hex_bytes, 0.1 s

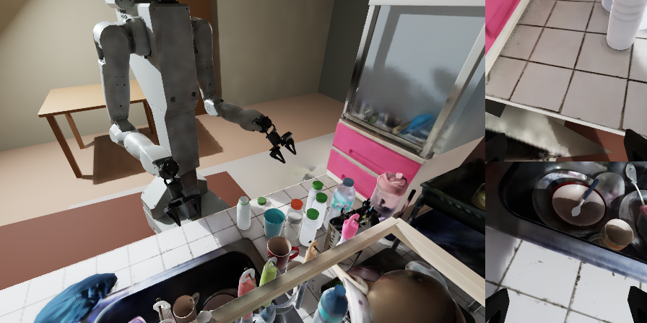R -204 694 624, 44 65 -62, -71 -18 -68, 89. L 239 665 1013, 60 61 -51, -72 14 -68, 90. Base. Camera 822, 0 56 83, 100 0 0

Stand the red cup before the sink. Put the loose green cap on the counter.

80080080080080080002080080080080080080001E83D807800
